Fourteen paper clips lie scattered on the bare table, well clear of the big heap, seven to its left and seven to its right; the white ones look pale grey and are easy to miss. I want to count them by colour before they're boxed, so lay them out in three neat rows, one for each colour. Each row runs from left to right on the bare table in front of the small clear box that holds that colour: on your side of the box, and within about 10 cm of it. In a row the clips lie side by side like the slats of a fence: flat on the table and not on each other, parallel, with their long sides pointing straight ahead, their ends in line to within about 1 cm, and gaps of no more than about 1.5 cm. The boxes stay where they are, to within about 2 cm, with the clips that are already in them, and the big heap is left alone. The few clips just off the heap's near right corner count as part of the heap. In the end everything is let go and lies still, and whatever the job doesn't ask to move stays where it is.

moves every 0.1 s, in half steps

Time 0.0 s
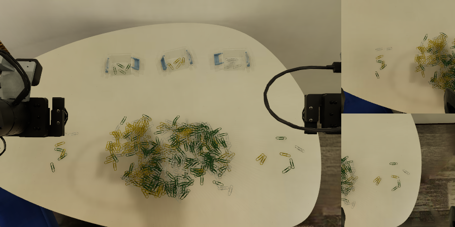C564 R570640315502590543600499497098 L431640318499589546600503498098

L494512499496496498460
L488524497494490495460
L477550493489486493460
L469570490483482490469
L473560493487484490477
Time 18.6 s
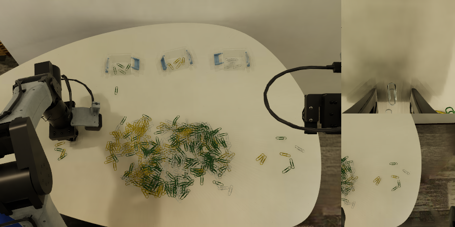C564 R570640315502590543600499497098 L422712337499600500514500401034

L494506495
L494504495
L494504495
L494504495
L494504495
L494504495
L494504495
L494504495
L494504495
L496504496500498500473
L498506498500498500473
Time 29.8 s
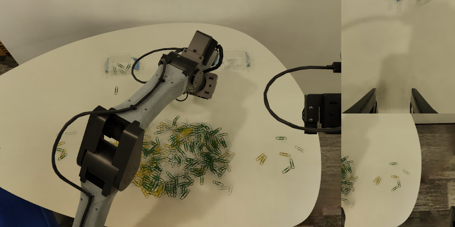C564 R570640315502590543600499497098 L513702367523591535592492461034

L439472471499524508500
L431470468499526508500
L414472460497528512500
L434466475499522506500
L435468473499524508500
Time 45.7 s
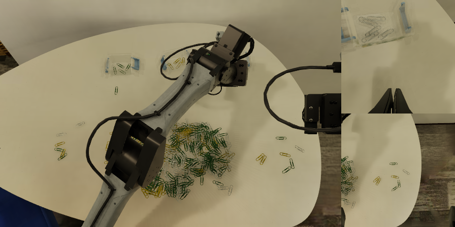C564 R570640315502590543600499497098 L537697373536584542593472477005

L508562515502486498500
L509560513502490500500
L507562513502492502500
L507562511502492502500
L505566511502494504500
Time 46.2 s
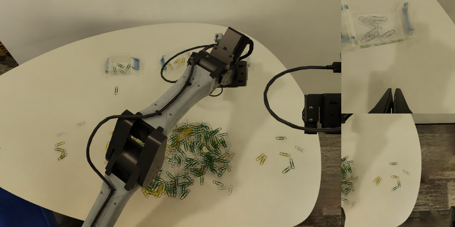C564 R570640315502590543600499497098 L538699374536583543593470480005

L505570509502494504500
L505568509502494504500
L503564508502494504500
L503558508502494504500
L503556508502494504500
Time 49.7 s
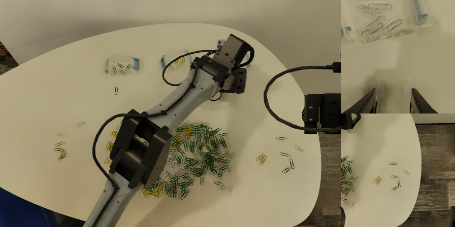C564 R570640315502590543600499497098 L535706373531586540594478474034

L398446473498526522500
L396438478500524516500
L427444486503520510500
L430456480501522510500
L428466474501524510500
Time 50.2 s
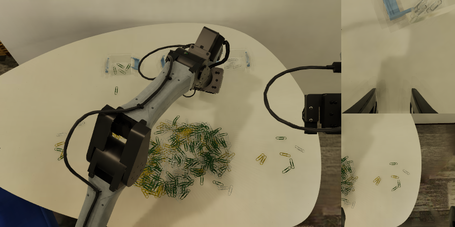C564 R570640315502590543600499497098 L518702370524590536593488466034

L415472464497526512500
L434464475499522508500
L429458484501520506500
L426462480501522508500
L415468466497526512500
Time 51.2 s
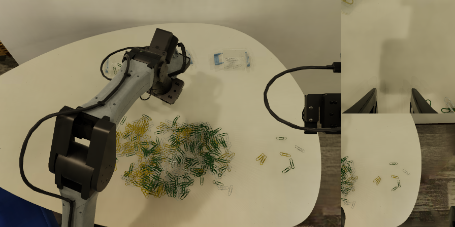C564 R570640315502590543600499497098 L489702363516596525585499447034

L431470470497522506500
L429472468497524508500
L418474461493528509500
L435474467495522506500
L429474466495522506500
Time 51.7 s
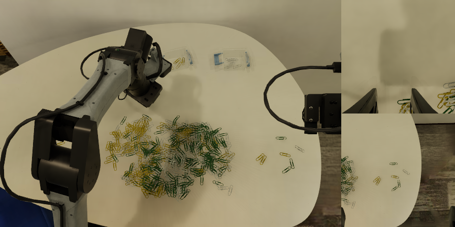C564 R570640315502590543600499497098 L476701360513597520579502439034

L428476462493524505500
L418476457491528507500
L436476463493522505500
L434476462493524505500
L430478458493526507500
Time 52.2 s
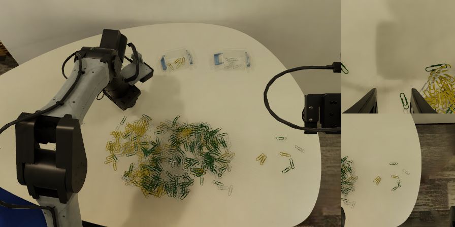C564 R570640315502590543600499497098 L461700357510598515572504430034

L419478455491528507500
L434478460493522505500
L428476460493522507500
L428478458491524507500
L417478452489528509500
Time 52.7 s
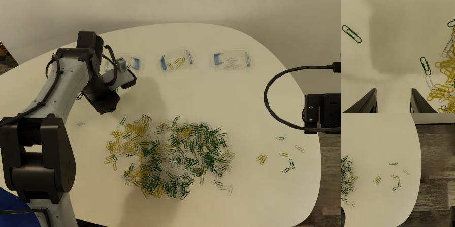C564 R570640315502590543600499497098 L447700353506599510563504422034

L434480458491522507500
L430482458491524507500
L430486458489526507500
L426488456489528507500
L442488459489522505500
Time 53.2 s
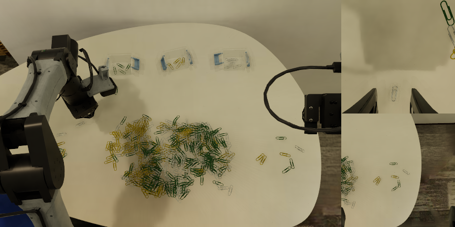C564 R570640315502590543600499497098 L433701349502600505554503416034

L452500462489524505500
L466510466490526503500
L472518467490526503500
L479520468490522501500
L485524474492514499500
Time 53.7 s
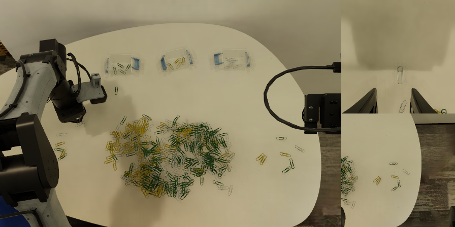C564 R570640315502590543600499497098 L426702347499600503543503410034

L492524479492510499500
L498526482492508497500
L500522480492506497500
L500524478492504497500
L500524478492502497500
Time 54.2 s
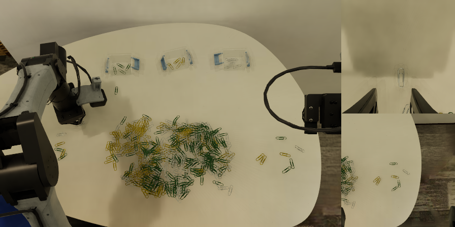C564 R570640315502590543600499497098 L425705347498600502540503408034

L500522480494502497500
L500522480494502497500
L500520480492502497500
L500516480492500497500
L500512480492500495500
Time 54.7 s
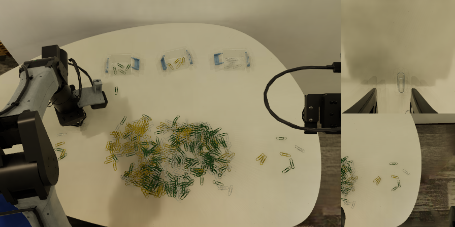C564 R570640315502590543600499497098 L425707347498600502539503408034

L502510480492500495500
L502510480492500495500
L502508480492500495500
L502508480492500495500
L502508480492500495500
L502508480492500495500
L502508480492500495500
L502506480494500495500
L502506482494502495500
L504502486
L505498492
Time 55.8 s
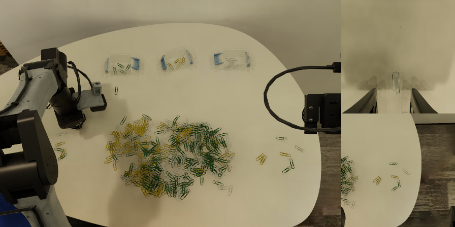C564 R570640315502590543600499497098 L425709345499600501539501408034

L505498492
L505498492
L505498492
L505498492
L503498492
L503496494
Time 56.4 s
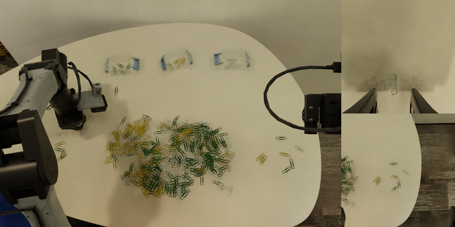C564 R570640315502590543600499497098 L425709344499600500539500408034

L502494496
L502494498
L502494498
L502494498
L502494498
L502494498
L502500500
L502506500
L502512500
L502516502
L501518506
L501520508
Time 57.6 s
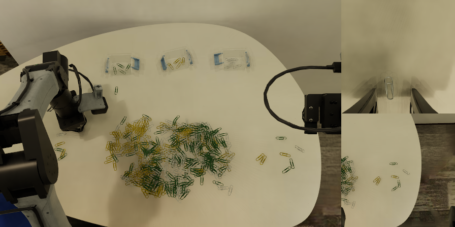C564 R570640315502590543600499497098 L425711344500600499539499408034

L501518506
L501516506
L501514506
L501512506
L501514506
L501514506
L501512506
L501512506
L501512506
L501514506
L502510504502500500474
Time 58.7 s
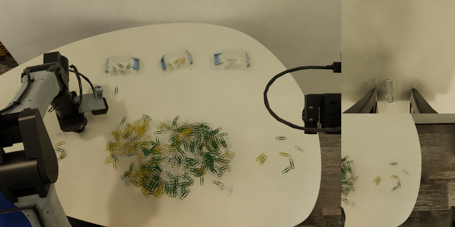C564 R570640315502590543600499497098 L425712344500600499539499408028

L502508502502500500474
L502508498498500500486
L503508494
L502506496
L502506496
L503508494
L503508494
L502506496
L502506496
L502506496
L502506496
L502506496
L502506496
L502506496
L502494496
L500484496
L500466496
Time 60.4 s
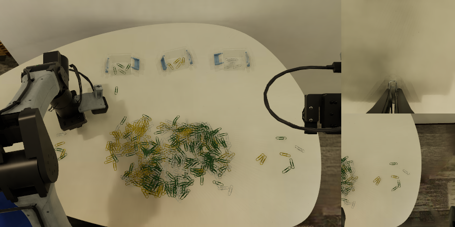C564 R570640315502590543600499497098 L425712345500600499539500408007

L500450496
L500452504
L499460508506500501500
L499468508508500501500
L499470510510500501500
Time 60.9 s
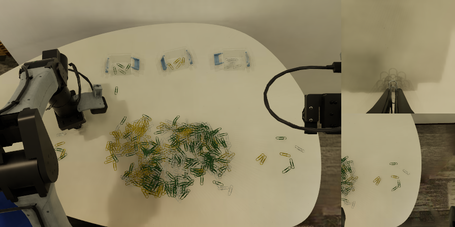C564 R570640315502590543600499497098 L425709342500600495539495408007

L498470514510500501500
L498470514510500501500
L498470514510500501500
L498470514510500501500
L498470516512500501500
L498472516512500501500
L498472516510500501500
L498472516510500501500
L498472516512500501500
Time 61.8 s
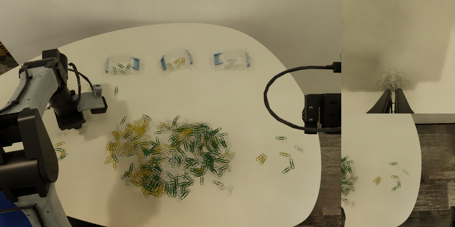C564 R570640315502590543600499497098 L425709342500600494539495408007

L498472514510500501500
L498474514510500501500
L500474514510500501500
L500474514510500501500
L498474514510500501500
L498474514510500501500
L498474514510500501500
L498474514510500501500
L498474514510500501500
L498474514510500501500
L498474514510500501500
L498474514510500501500
L500460514512494501500
L502450514512486499500
L524430521513478495500
L544420523513470491500
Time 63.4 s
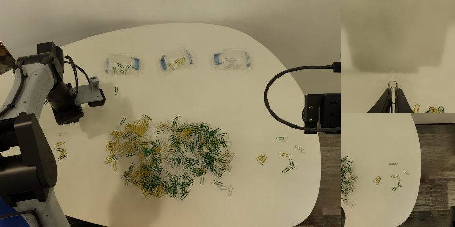C564 R570640315502590543600499497098 L426701346501600501544501410007

L567438528511468489500
L587460528509470489500
L593480529508470487500
L566492519503476490500
L562498523505474491500
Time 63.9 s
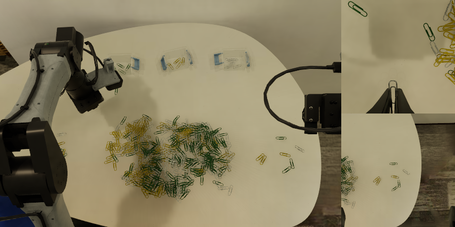C564 R570640315502590543600499497098 L441694351506600508555503417007

L567502530507474491500
L583506535507472489500
L571506534507478491500
L572510538509476489500
L570518538507474489500
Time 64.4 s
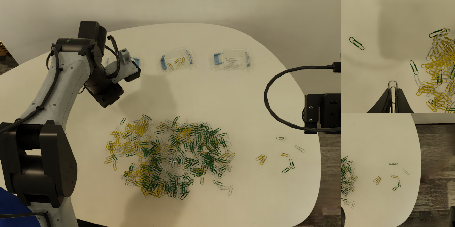C564 R570640315502590543600499497098 L454691354510599513564504424007

L582522541508472487500
L568522536505478491500
L572520536507478489500
L574518538507476489500
L584518542508474487500
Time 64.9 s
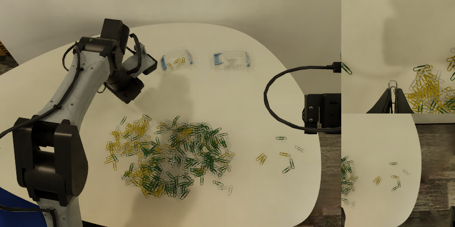C564 R570640315502590543600499497098 L466692358514598517572502431007

L572518536507478489500
L575520534507478489500
L574520536508476487500
L586520542508474487500
L572520536507478489500
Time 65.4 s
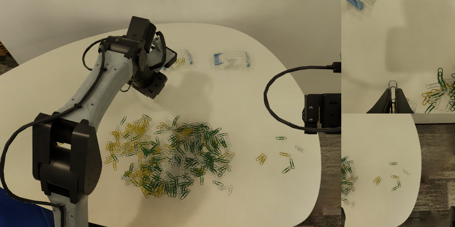C564 R570640315502590543600499497098 L483692362519596523579499439007

L575520534507478489500
L575518534508476487500
L588518540508474485500
L572520536507478489500
L575520534507478489500
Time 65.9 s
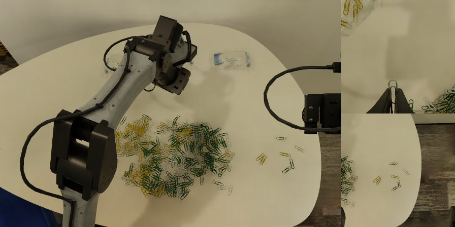C564 R570640315502590543600499497098 L498692365524593527584494447007

L575520534507476489500
L584518540510472487500
L571520534507478489500
L573522532507478489500
L575520534507476489500
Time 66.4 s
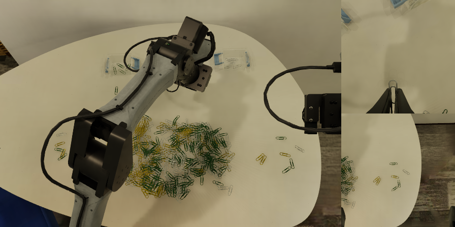C564 R570640315502590543600499497098 L512692367528591531589488455007

L586520538510474487500
L571522532507478489500
L573528528507478489500
L573532532508476487500
L582536537510472485500
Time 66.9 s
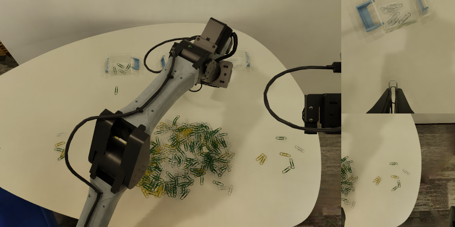C564 R570640315502590543600499497098 L527693370532587537591482464007

L565534531507478489500
L557544527505476489500
L545548527506474487500
L539550529506472487500
L529554527503474488500
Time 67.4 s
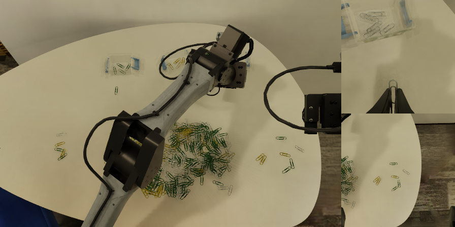C564 R570640315502590543600499497098 L536697372535585540593474474007

L520558522503478492500
L510556519503482494500
L504556517502486498500
L502556514502490500500
L504548517504492500500
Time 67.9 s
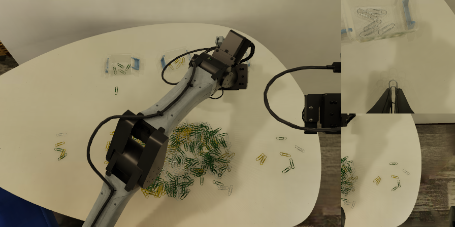C564 R570640315502590543600499497098 L538700373535584542593470480007

L502552514504494502500
L501558512504494502500
L501558512504494504500
L501558512504494504500
L502546514504494502500
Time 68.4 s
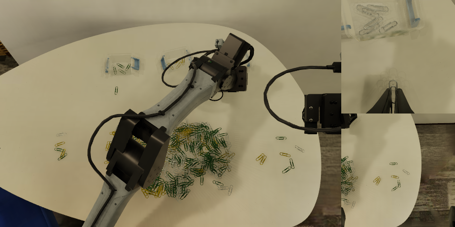C564 R570640315502590543600499497098 L538703373535584542593470480007

L503542512504494502500
L501542510504494502500
L499542510504494504500
L499542510504496504500
L501538510504496504500
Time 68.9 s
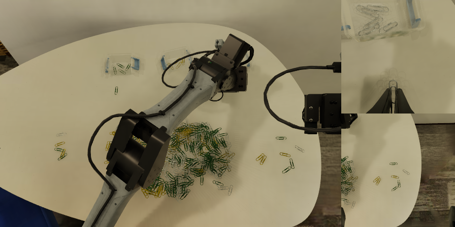C564 R570640315502590543600499497098 L538703373535583542593470480007

L501538510504496502500
L501538510504496502500
L501538510504496502500
L501536510504496504500
L501536510504496504500
L499534508502496504500
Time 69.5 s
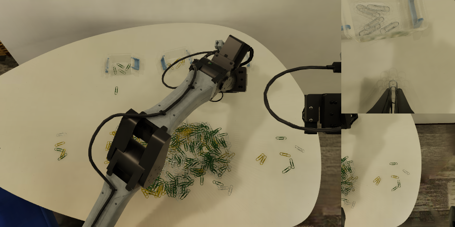C564 R570640315502590543600499497098 L538705373535583543594471481007

L501528508
L501524508
L501524508
L501522508
L501522508
L501522508
L501522508
L501522508
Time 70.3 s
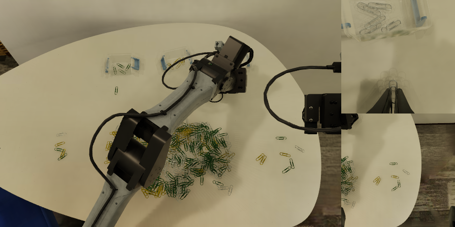C564 R570640315502590543600499497098 L538706374534584543594471481007

L501520506
L504510504
L504502502
L504496502
L504496502
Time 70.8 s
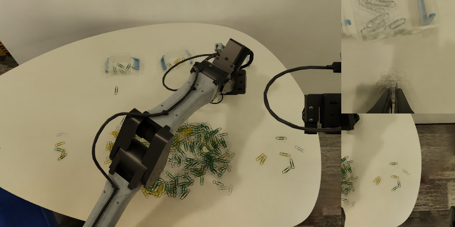C564 R570640315502590543600499497098 L538708374533584543594472482007

L504498502
L504496502
L504500502502500498506
L504502502502500498506
L502504502
L502506498
L496490496502506504510
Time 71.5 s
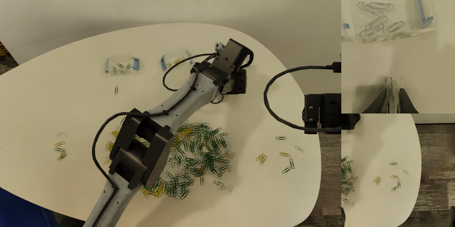C564 R570640315502590543600499497098 L538708375534583544594472482014

L492472495501510508510
L467450486502520516506
L442428481502528522500
L418430475502530522500
L402424473502530520500
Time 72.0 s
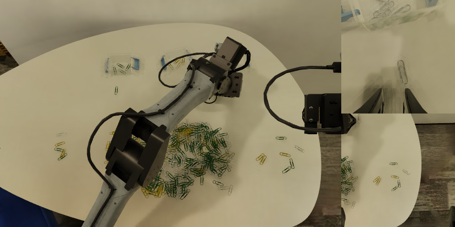C564 R570640315502590543600499497098 L531707371529588538594482471022

L396428474502528516500
L427440484505522511500
L432454478503524508500
L431464472501526510500
L419466467501528510500
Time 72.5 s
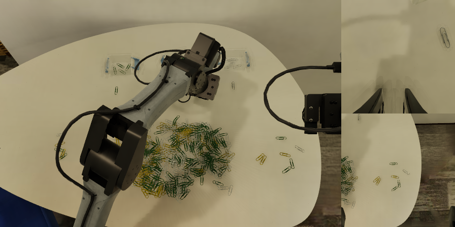C564 R570640315502590543600499497098 L515704367523591534592491461022

L438456479503524506500
L432452482503522506500
L430452480503526506500
L419460467501528508500
L435462473501524506500
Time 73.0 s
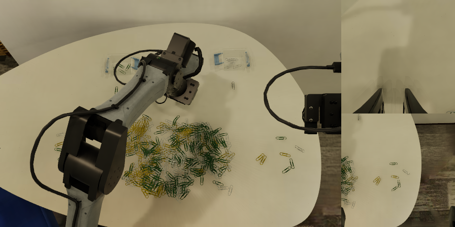C564 R570640315502590543600499497098 L500703363520593530587497451022

L432462474501524506500
L433464472499526508500
L418468463497528510500
L433466468497524506500
L431466468499524506500
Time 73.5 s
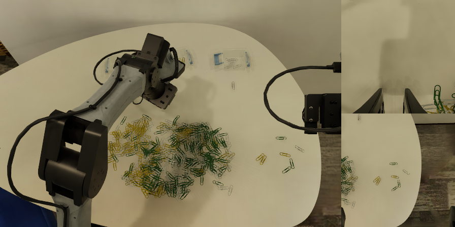C564 R570640315502590543600499497098 L485702360516595526582502442022

L431466466497528506500
L420470459495530508500
L435468467497524506500
L434470464497526506500
L432472462495528506500
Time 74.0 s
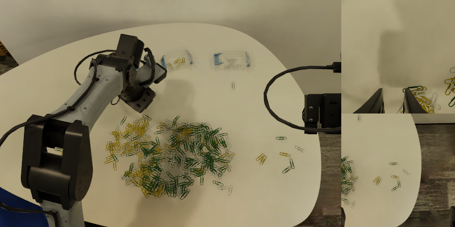C564 R570640315502590543600499497098 L471701357513597521574505433022

L422472457495530508500
L438472463496524504500
L434472462496526504500
L434472460495528506500
L422474455493530507500
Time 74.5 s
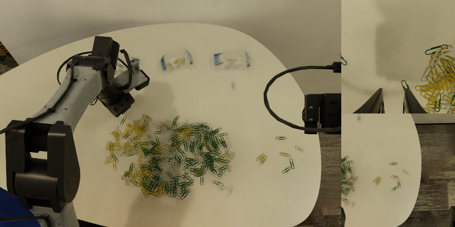C564 R570640315502590543600499497098 L457701353510598517565507424022

L438474459494524503500
L434474458493526505500
L432476456493528505500
L421476451491530507500
L436476457493524505500
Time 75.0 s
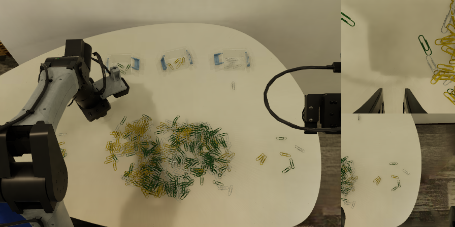C564 R570640315502590543600499497098 L442701349507599512555506417022

L434476456493526505500
L435476454491528505500
L423476451491532507500
L438476457491526505500
L436478459491526505500
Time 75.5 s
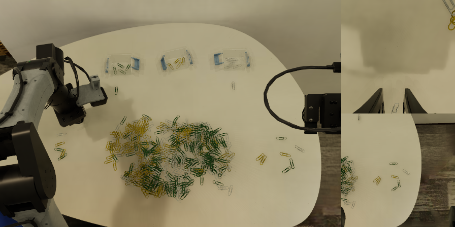C564 R570640315502590543600499497098 L427701344503600507545505411022

L436482459491528505500
L430484460491530505500
L441484465492524503500
L455496469492526503500
L469508474492530501500
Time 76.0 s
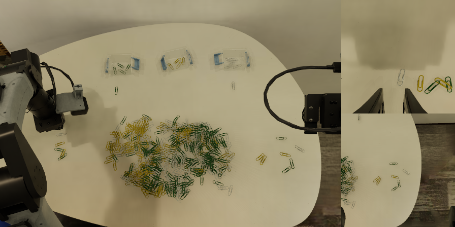C564 R570640315502590543600499497098 L415701340499600504533504406022

L475516475490530501500
L482518478490524499500
L488522479492516497500
L496522481494512495500
L502522482494508495500
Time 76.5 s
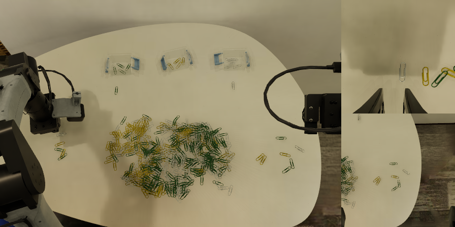C564 R570640315502590543600499497098 L412704339498600502522503402022

L504518482494506495500
L504516482494504495500
L506518481494502495500
L506516481492502495500
L506518481492502495500
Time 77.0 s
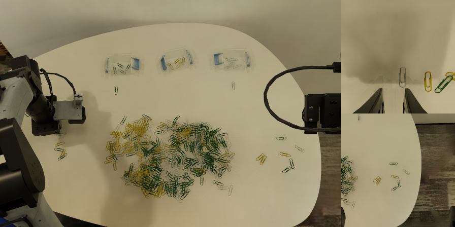C564 R570640315502590543600499497098 L412707339497600502521503402022

L506516481492502495500
L506510481495502493500
L506506481495502493500
L506504481493502493500
L506504481493502493500
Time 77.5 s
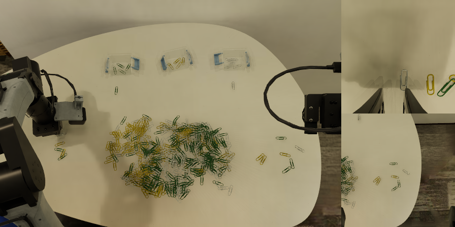C564 R570640315502590543600499497098 L411708339497600502520503402022

L508504479493500493500
L506502481493500493500
L506500481495500493500
L506500481495500493500
L506500481495500493500
L508500479495500493500
L508500479493500493500
L508500481495502493500
L508498485495502493500
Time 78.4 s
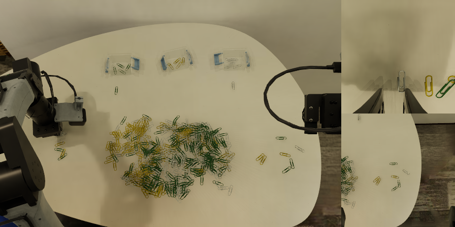C564 R570640315502590543600499497098 L411709339497600502520502402022

L508498485495502493500
L508498485495500493500
L508498485495500493500
L508498485495500493500
L508498485495500493500
L508498485495500493500
L508498487496500496500
L507498491
L505498492
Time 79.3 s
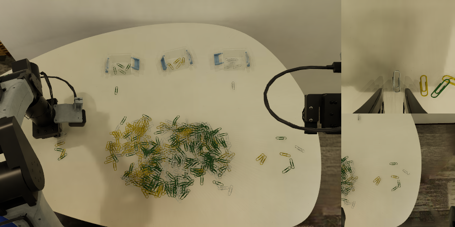C564 R570640315502590543600499497098 L412709337499600500521500402022

L505498494
L505498494
L504496496
L504496496
L505502494
L504508496
L504514496
L502516500
L502518502
L502520504
